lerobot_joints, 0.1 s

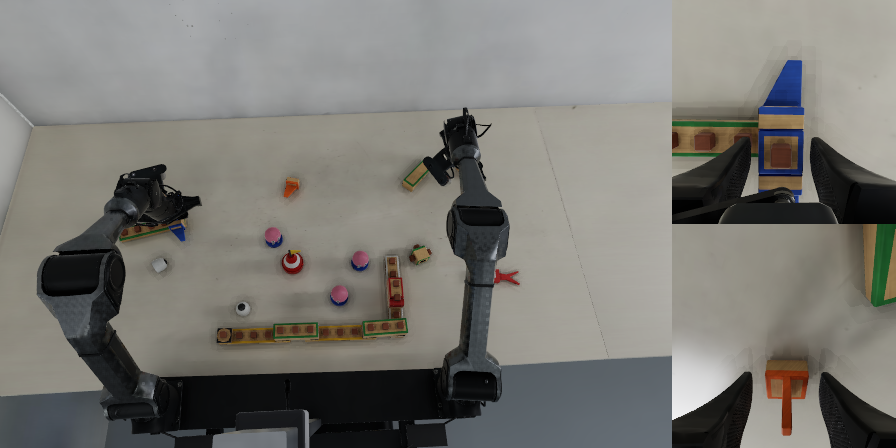R joints -5 147 -125 -18 62 -115, 537 -413 27, 16 -32 -94, 89 46 -1, 50. L joints 0 115 -71 5 36 -15, 417 316 51, 24 5 -97, 22 -97 0, 45. Camera -40 -48 1013, 40 -3 -92, -5 -100 1
{"right_j1.pos": -5.0, "right_j2.pos": 147.0, "right_j3.pos": -124.8, "right_j4.pos": -17.7, "right_j5.pos": 62.4, "right_j6.pos": -115.3, "right_grip.pos": 50, "left_j1.pos": -0.1, "left_j2.pos": 115.4, "left_j3.pos": -70.9, "left_j4.pos": 4.6, "left_j5.pos": 36.4, "left_j6.pos": -15.1, "left_grip.pos": 45}

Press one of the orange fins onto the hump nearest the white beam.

{"right_j1.pos": -5.6, "right_j2.pos": 148.6, "right_j3.pos": -125.8, "right_j4.pos": -18.0, "right_j5.pos": 61.2, "right_j6.pos": -115.4, "right_grip.pos": 51, "left_j1.pos": -0.1, "left_j2.pos": 115.3, "left_j3.pos": -70.9, "left_j4.pos": 4.5, "left_j5.pos": 36.7, "left_j6.pos": -15.1, "left_grip.pos": 46}
